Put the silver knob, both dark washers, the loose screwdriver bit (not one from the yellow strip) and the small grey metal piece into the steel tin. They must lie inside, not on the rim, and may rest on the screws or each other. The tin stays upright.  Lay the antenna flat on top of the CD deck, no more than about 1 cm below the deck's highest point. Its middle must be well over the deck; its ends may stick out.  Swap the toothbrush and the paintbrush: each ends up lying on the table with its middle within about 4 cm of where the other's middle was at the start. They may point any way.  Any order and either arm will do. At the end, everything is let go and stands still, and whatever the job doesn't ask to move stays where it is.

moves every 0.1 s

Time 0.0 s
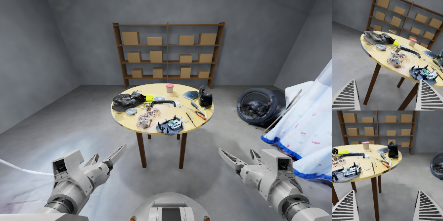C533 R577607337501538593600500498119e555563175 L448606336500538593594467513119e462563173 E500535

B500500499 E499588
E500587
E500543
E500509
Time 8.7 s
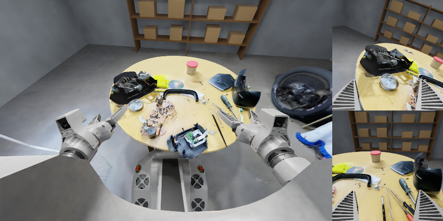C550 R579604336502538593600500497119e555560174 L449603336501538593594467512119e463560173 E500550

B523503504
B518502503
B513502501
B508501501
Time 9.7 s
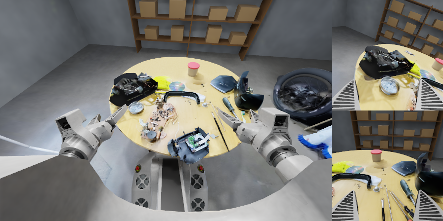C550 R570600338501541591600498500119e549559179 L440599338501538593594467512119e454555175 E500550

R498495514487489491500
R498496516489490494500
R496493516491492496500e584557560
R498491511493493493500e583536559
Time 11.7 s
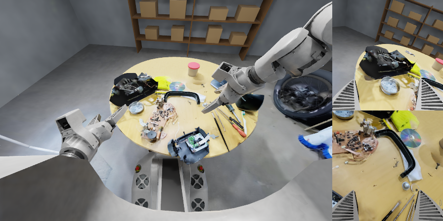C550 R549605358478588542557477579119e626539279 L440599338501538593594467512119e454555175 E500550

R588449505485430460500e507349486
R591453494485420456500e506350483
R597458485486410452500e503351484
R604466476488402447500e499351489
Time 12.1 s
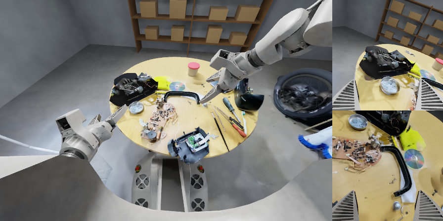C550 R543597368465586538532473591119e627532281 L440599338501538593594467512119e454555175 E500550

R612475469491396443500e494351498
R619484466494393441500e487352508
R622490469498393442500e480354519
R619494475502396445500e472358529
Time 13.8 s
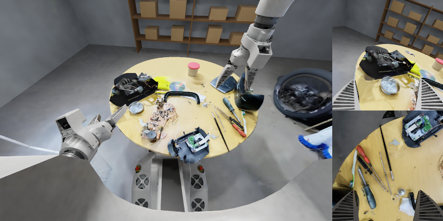C550 R572591363500600500401500515119e613489298 L440599338501538593594467512119e454555175 E500550

hold
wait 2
R503504505500502500460
R506509510501505499460
R514520520503512497460
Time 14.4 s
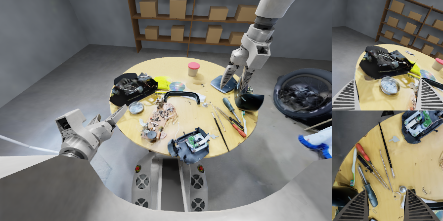C550 R574593366501600502402501520071e613490299 L440599338501538593594467512119e454555175 E500550

R519528527504518496460
R524534534506526495460
R526537537508531493474
R525538536509534493490
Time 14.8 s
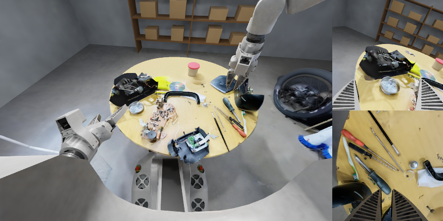C550 R584605381511599510417504555018e611494303 L440599338501538593594467512119e454555175 E500550

R523539535508535493500
R524539534507534493500
R524539535508532493500
R521535529506524494500
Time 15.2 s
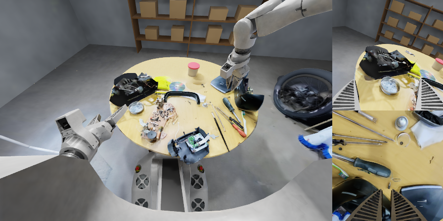C550 R595618396526596514451501587016e604502312 L440599338501538593594467512119e454555175 E500550

R517531523503518496500
R510523516502511498500
R506518508500506499500
R500510503
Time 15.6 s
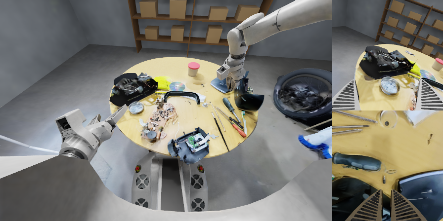C550 R600625403531594513463499593016e598511317 L440599338501538593594467512119e454555175 E500550

R497506499
R496503497
R496502497
R496502497
R496502497
R497502498
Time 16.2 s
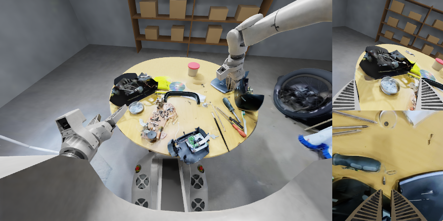C550 R600626403531594512464500593016e598512318 L440599338501538593594467512119e454555175 E500550

R498502499
hold
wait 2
R503511499
R506520497
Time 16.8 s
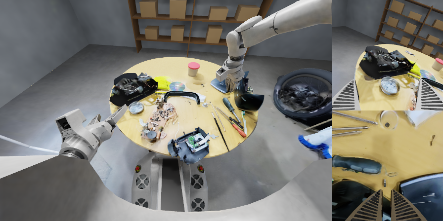C550 R599629402530595512464500593016e597513318 L440599338501538593594467512119e454555175 E500550

R507522497
R507513499
R507511501
R507511503
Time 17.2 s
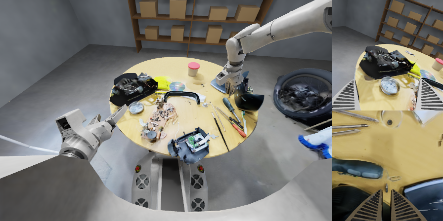C550 R601634401530595511464500593016e597516318 L440599338501538593594467512119e454555175 E500550

R506511503
R505509503
R504508503
R503505503
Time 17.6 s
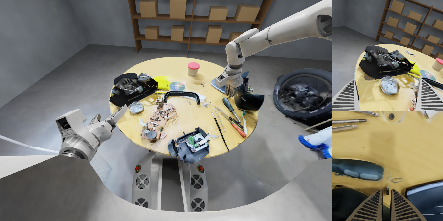C550 R602638401530595511464501593016e597519318 L440599338501538593594467512119e454555175 E500550

R502504503
R502504504
R502505504
R503505503
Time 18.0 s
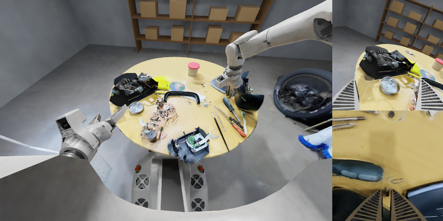C550 R603640402530595511464501593016e597520318 L440599338501538593594467512119e454555175 E500550

R502503503
R502501503
R501500503
R501500502
R501500502
R501500502
R501500502
R501500502
R501500502
R501500502
R501500502
R501500502
R501500502
R501500502
R501501502
R501502502
R501502502
R501502502
R501502502
R501502502
R502501502
R502501502
R502502502
R502502502
R502501502
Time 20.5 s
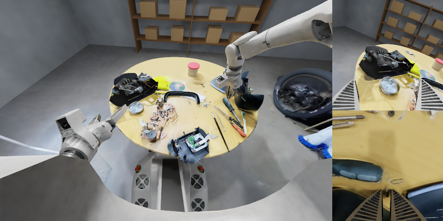C549 R603640402530595511464500593015e596521318 L440599338501537593594467512119e454555175 E500550

R502501502
R502502502
R502502502
R502501501
R502501501
R501501501
R501501501501500499495
R502501502501500500495
R502501501500500500495
R502501501500500500495
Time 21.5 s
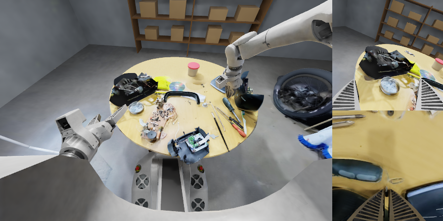C549 R603640403531594512464500593007e596521318 L440599338501537593594467512119e454555175 E500550

R501501500500500500495
R501501500500500500495
hold
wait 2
R501495500500500500509
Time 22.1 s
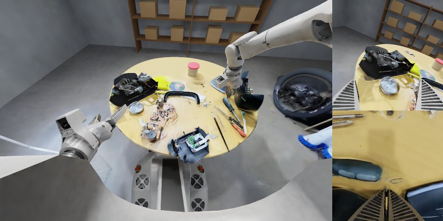C549 R603640402531594512464500593004e597520318 L440599338501537593594467512119e454555175 E500550

R501490500
R501480501
R502474501
R503477502
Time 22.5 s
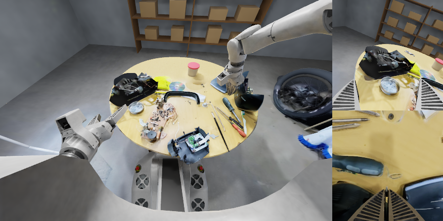C550 R603634402530595512463500593005e598516318 L440599338501537593594467512119e454555175 E500550

R503483502
R503490500
R502495500
R502498500
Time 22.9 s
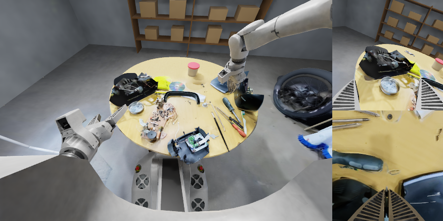C550 R603631403530594512463500593005e599514317 L440599338501537593594467512119e454555175 E500550

R502499500
R502499500
R502499500
R502499500
R502499501
hold
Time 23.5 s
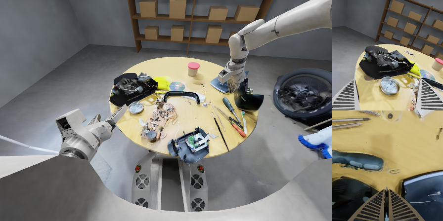C550 R603630403531594512464500593005e598514317 L440599338501537593594467512119e454555175 E500550

hold
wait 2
R492499499
R483497498
R461494495500498502500
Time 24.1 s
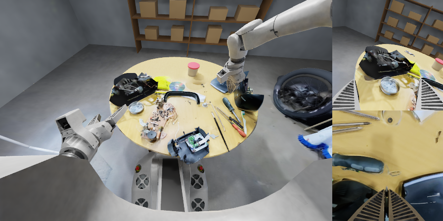C550 R599630401531594512464500593005e598513318 L440599338501537593594467512119e454555175 E500550

R445490494501497504500
R433487493501497505500
R428486494502497506500
R426486493502496506500
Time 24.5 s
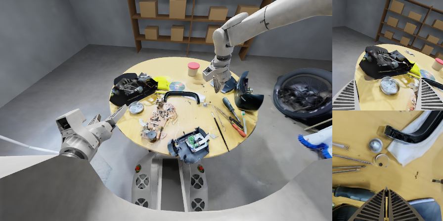C550 R574625398524596514461496592005e594508319 L440599338501538593594467512119e454555175 E500550

R427486493502495506500
R426486492502495507500e488500507
R427487492502495508500e488504507
R432492487501496507500
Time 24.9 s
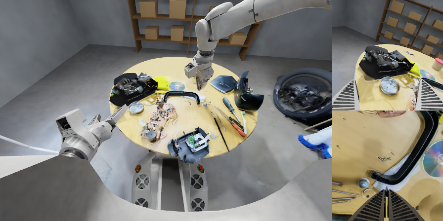C550 R545618395513597518457489589005e588506322 L440599338501538593594467512119e454555175 E500550

R429492487501496507500
R426492489501495508500
R426494488501495508500
R427497488501495507500e476516510
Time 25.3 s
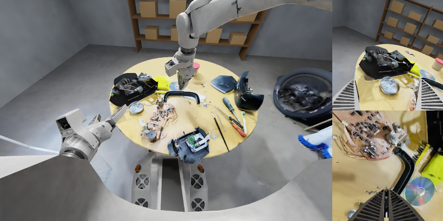C550 R516613391501598521453482586005e579507325 L440599338501538593594467512119e454555175 E500550

R426500487501495507500e474520509
R430506485501495507500
R427505487501495507500
R426504487501496507500
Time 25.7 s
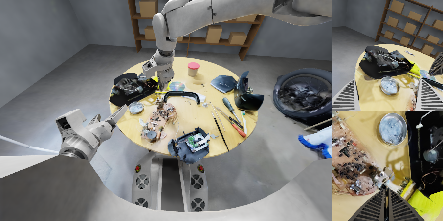C550 R487613387490597523450475583005e567514328 L440599338501538593594467512119e454555175 E500550

R425504487501496506500
R426512486500497506500e454530500
R427519486500497505500e451536495
R448538486499498503500
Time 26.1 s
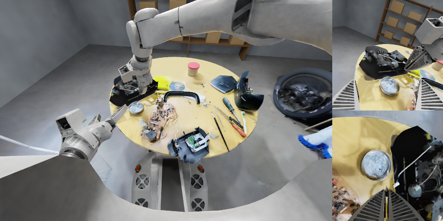C550 R461618384482596524449470581005e550523327 L440599338501538593594467512119e454555175 E500550

R462547488500498502500
R479545493
R490540494
R496529497
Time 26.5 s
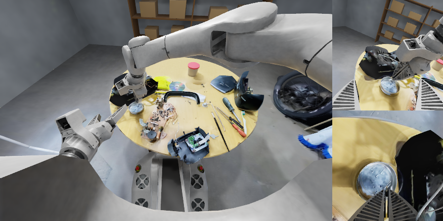C550 R454633382481595524449470580005e543534324 L440599338501538593594467512119e454555175 E500550

R496522497
R496511498
R496505498
R496502499
